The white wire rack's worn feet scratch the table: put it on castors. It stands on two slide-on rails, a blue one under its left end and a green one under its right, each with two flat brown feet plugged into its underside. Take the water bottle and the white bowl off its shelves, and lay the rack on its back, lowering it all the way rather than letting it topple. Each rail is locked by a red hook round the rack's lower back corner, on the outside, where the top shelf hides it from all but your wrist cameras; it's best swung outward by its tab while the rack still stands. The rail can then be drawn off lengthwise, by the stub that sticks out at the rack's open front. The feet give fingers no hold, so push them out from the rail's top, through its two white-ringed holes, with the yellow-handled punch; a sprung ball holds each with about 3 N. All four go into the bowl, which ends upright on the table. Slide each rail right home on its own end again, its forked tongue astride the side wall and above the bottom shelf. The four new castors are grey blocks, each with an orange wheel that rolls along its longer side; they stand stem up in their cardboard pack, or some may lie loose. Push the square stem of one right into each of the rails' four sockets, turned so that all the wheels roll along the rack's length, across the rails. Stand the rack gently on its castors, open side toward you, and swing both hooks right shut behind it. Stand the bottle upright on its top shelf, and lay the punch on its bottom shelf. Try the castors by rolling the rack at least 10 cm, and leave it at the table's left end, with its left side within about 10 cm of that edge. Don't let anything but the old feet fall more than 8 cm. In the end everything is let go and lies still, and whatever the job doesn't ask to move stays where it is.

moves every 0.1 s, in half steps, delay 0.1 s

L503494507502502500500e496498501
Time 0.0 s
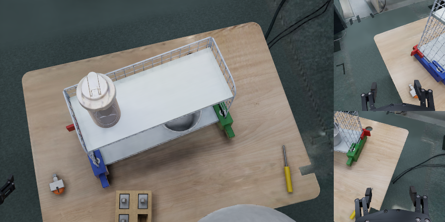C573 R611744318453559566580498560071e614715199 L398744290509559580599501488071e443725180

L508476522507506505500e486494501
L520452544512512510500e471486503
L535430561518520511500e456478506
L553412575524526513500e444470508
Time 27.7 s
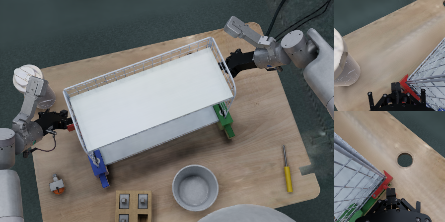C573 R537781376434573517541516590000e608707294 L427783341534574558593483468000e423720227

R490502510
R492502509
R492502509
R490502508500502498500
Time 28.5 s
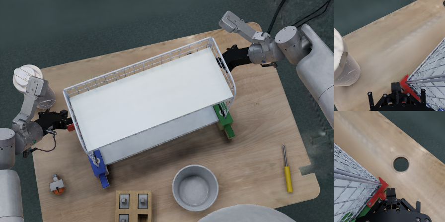C573 R535782380435574519544516588000e603707296 L427783341534574558593483468000e423720227

R493500507
R491500506
R493502507498502500500
R493502507
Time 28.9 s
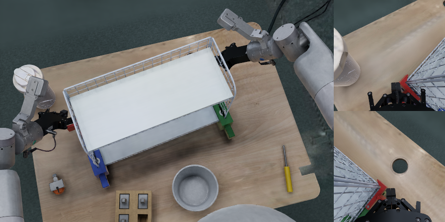C573 R534782382435574519545517588000e601706297 L427783341534574558593483468000e423720227

R491502506
R491502504
R493500503
R496500501
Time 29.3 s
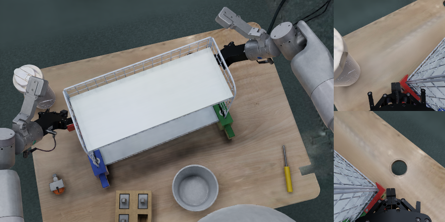C573 R533783383436574519545517587000e599706298 L427783341534574558593483468000e423720227

hold
hold
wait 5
R502512498500502498500 L502512500500500502500
R505524497 L502524500499498504500
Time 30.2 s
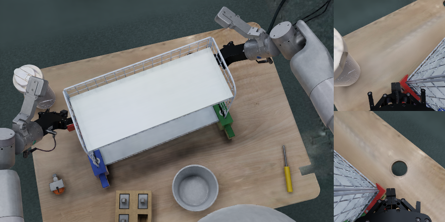C573 R533783383436574519545517588000e598706299 L427783341533575558593483468000e423720227

R505532493 L504530499499498506500
R505522495 L504520499
R503518496 L504516499
R502518498 L500518498
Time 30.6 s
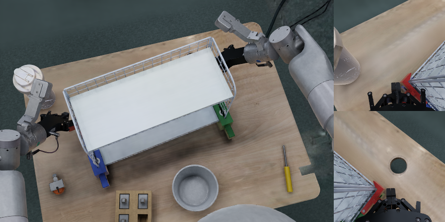C573 R533787383436575519546517587000e597707298 L427788340531576557594486469000e424721227

R510514490 L501512486
R519506483 L500506476
R528502481 L497500471
R523502488 L498500479
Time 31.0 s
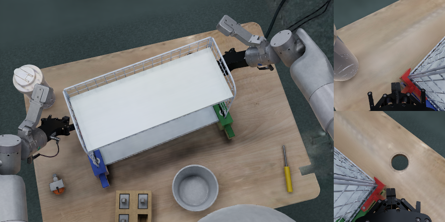C573 R535789380436575519545517588000e599708297 L427789337531576557594486469000e424722225

R521502486 L498500479
R522502482 L499502473
R528504479 L498502469
R519504485 L500502480
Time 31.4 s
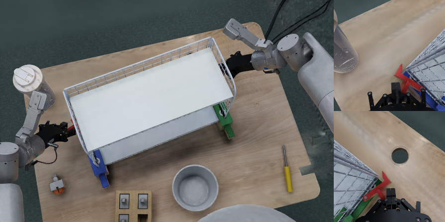C573 R539789378436574519545516588000e604709294 L426789333530576558594486469000e423722220

R517502485 L502502480
R518500481 L503500474
R522502478 L503500472
R523504476 L503502472
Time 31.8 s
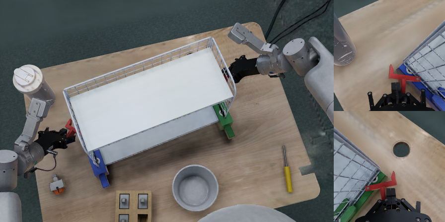C573 R542789374436574519545516588000e609709291 L426789328531576558594486469000e422721215

R523502476 L505502470
R518502477 L505500472
R514502478 L508500477
R511502476 L512500480
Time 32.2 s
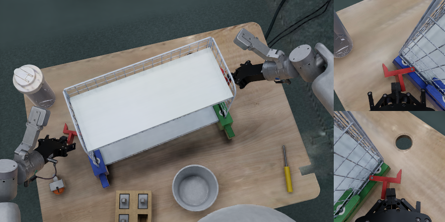C573 R546789370436575519546516587000e614709288 L426789323530576557594486469000e422721210

R508488487 L508486487
R507474497 L501472496
R513450496500502498540 L496450491500500498540
R521432488500502498540 L498436477500500498540
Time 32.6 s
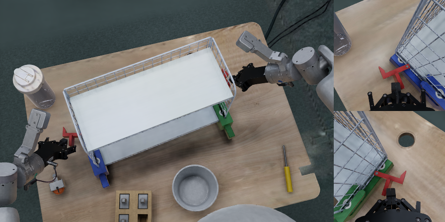C573 R547786367437575519546517587005e619707285 L427785320531576557594485469004e421719206

R529432473502500500532 L503436462500500500532
R534440459502500500512 L511442451500500500512
R525470472 L508468467
R514494490 L502492488
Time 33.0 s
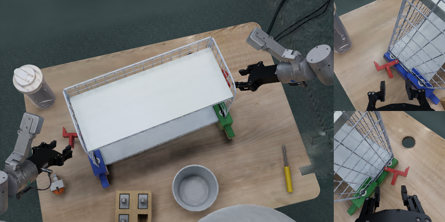C573 R551773362436574520546516587040e628702281 L428773313531576557594485469039e418715198

R503502496
hold
hold
hold
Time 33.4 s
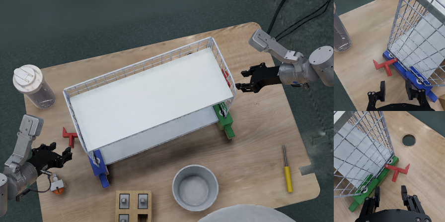C573 R552773361437575519546516587040e630701279 L428773313531576557594485469039e418714196

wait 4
R503496492504504503500 L506494491504498501500
R505492483507506505500 L513490482508496501500
R509496473507506505500 L518492477510496502500
R508500477506504503500 L516494481506496501500
R508500477506504503500 L516494481506494499500
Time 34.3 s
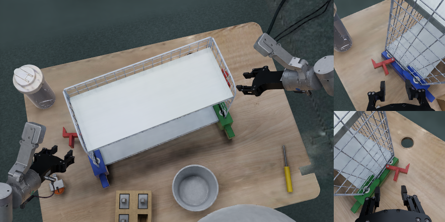C573 R553771359435571526549514586040e634699274 L430771310528573562595488471039e421715191

R506496477509506506500 L516490481510494500500
R507496473509508506500 L518492477512494500500
R506502477504504503500 L511496484506496501500
R504500478506504503500 L513496484506494501500
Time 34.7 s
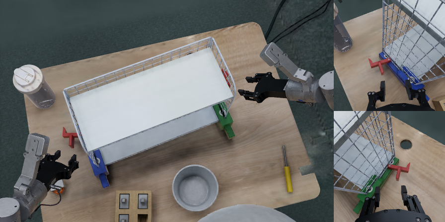C573 R554770355434567533553511584040e638697269 L433769306526569568596490474039e426715183

R504492480511508508500 L513490484512492502500
R505496472509508508500 L518492479512492502500
R505500470511510506500 L518494479514492503500
R501496472513510508500 L520492481516490501500
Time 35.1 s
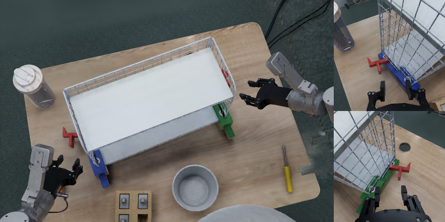C573 R554767352433561542557507582040e641693264 L436767303521564574597494478039e432716176

R501502472509506508500 L515496482512492500500
R501500474511510508500 L517494485514490503500
R499494473516514511500 L519490485520486504500
R496500475509508508500 L519496485514490501500
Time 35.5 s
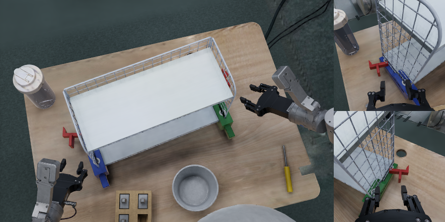C573 R554765348433551554564502577040e644690260 L439765300513554583599498485039e441716168

R496504475511508508500 L519498487514490501500
R494494479520514512500 L518490489524486504500
R488500467519516516500 L527494487526482503500
R484498467519518518500 L525498488526482501500
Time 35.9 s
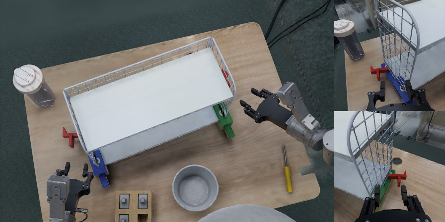C573 R554764345435538566570498571040e645691257 L442763298504541591600502495039e451715163

R488502477510510510500 L518502493516490499500
R488504479510510510500 L513504494516488501500
R488494488518514513500 L513496498524484504500
R487504481512512512500 L519502497518488501500
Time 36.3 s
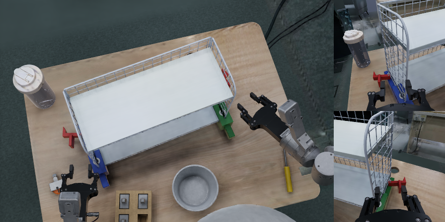C573 R551762341439523576577496563040e643697254 L445761297493526596600504506039e461716161

R490504488510510510500 L514502501516490501500
R490500490512510510500 L510498502518488501500
R488500490514512511500 L512500502516488501500
R488502490512512510500 L512500502516488503500
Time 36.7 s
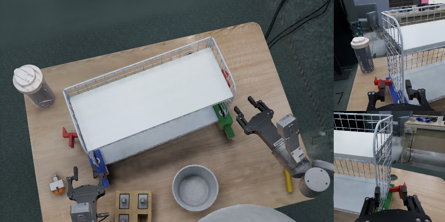C573 R549761339444511582582495557040e639705250 L447761297485513598599504515039e469718162

R491504492505506507500 L508500503510494502500
R493502495507506507500 L509502504510494500500
R493500495511508508500 L507496505514492503500e501514514
R491504494507508507500 L509502504512494500500e494512513
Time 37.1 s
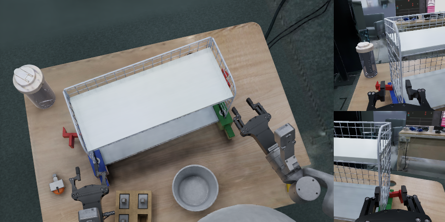C573 R548760338449502586586496551040e636711247 L448760297478504597597504522039e474721164

R491502494507506505500 L509500506510496502500
R491500494509506506500 L509500506510494502500
R491502494507508507500 L509498506512494502500
R492502497505506505500 L506500503508496501500e488510512
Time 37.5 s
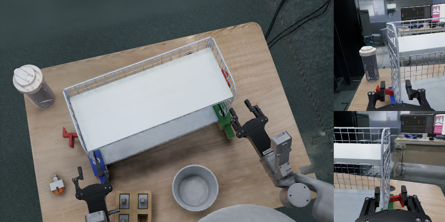C573 R547760337453494588588496547040e631716244 L450760298473496596596503527039e474723167

R492500497505504505500 L506500503508494501500e484510511
R492500497507506505500 L509498506512496502500
R490500498509506508500 L511500508512496502500
R492500499507506507500 L507500505508496501500
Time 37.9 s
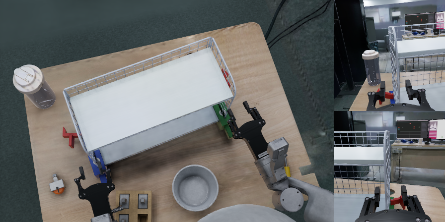C573 R545760336457488590590498543040e628720242 L451760298469488594595502531039e474725170

R494498499507506505500 L507498505508494499500e493512517
R492498499507506505500 L507498505512494502500e490514521
R490500498509508506500 L511498508511496504500
R492498501507506505500 L507500505508496501500
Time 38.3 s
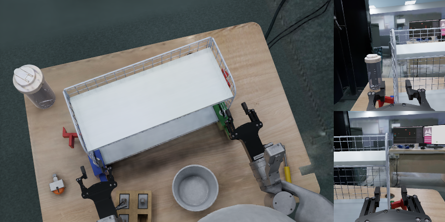C573 R544760336462482590592499539040e623724240 L451760299465481592593501536039e474728173

R494500501 L506500503
Le487504504
Le485502503
L504498503
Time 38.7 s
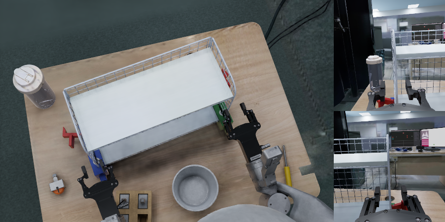C573 R543760336464479591593500537040e620726240 L452760299463479591593500537039e474729175

hold
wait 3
R497502508 L498500510
R496502513 L495502517
R493502515 L495504517
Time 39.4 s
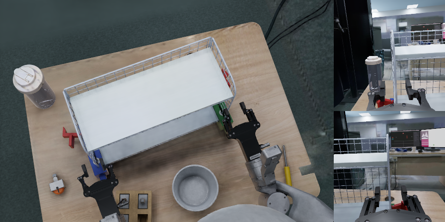C573 R543760337464479591593500537040e620727240 L452760300464479591593500537039e473730176

R491504515 L497504516
R492504513 L497504514e473508513
R492504511 L496504513e471508513
R492504509 L498502512
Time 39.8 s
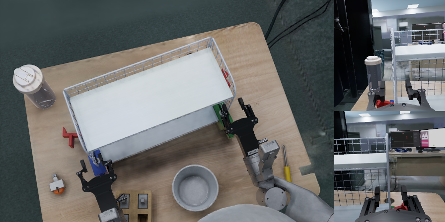C573 R542760340464479591593500537040e618728242 L450760303464479591593500537039e471731178

R493504507 L498502510
R493504507 L498504510
R493504507 L498504510
R495502505 L499502506e484504507
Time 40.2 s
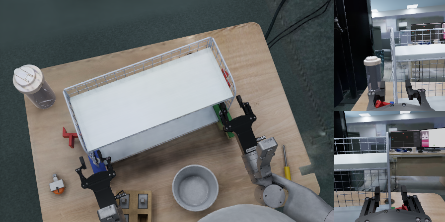C573 R541760342464479591593500537040e617728243 L450761305464479591593500537039e469732180

R495502503 L499500506e482502507
R495502505 L499500508
R495500507 L497498508
R495500507 L497500508
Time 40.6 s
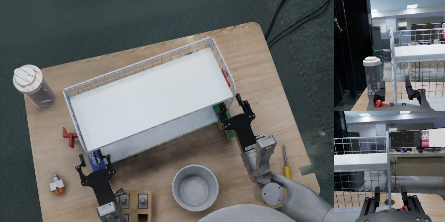C573 R541760343464479591593500537040e617729244 L449760307464479591593500537039e467732181

R495500507 L497500508
R495500507 L498498510
R493500507 L498500510
R493500505 L497498508
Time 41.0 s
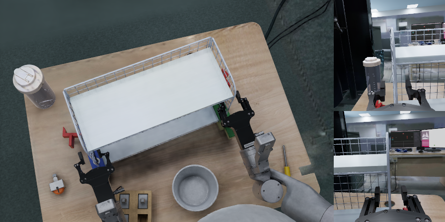C573 R540760345464479591593500537040e616729245 L449760308464479591593500537039e466733182

R495502503500500500460 L497500504500500500461
R498502500500500500460 L500500502500500500461
R498502500500498500473 L500500502500500500473
R498500498500498500493 L500500500500500500493
